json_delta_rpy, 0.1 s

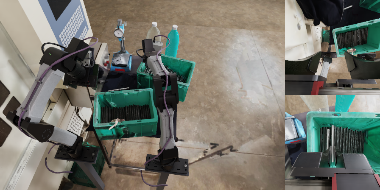R 533 -112 141, 72 -17 -68, -22 -98 1, 10. L 199 176 301, 47 2 -88, 2 -100 -1, 87. Camera -326 -149 956, 61 8 -79, 13 -99 0

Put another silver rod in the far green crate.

{"right": {"grip": 0.00}}
